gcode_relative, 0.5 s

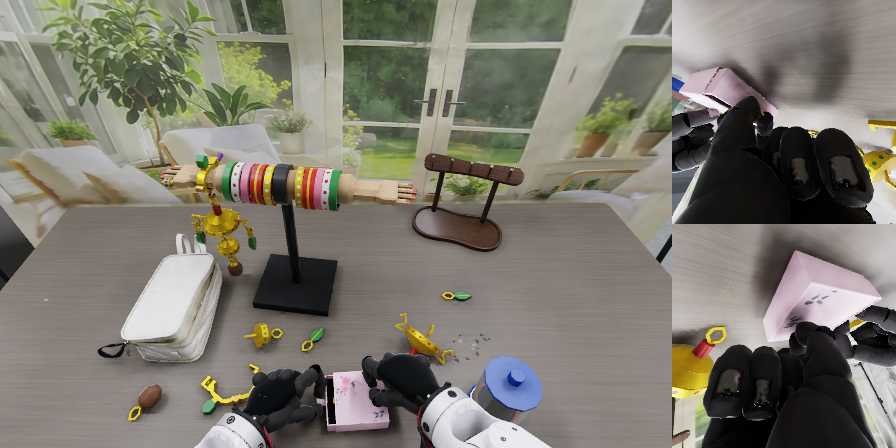R 357 -64 46, 0 70 -71, -100 -1 -1, 0, tips -5 -148 198, 1 -143 187, -10 -117 108, 4 -115 106, 15 -113 96. L 341 13 29, 4 -82 -57, 100 5 -1, 6, tips -4 150 193, 0 150 177, -8 129 111, 4 125 96, 20 119 86. Camera 87 -21 690, 73 2 -68, 2 -100 -1

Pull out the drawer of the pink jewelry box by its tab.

T2 G91 G1 X-1.1 Y11.8 Z0.0 A0.0 B0.0 C0.0 S0.0
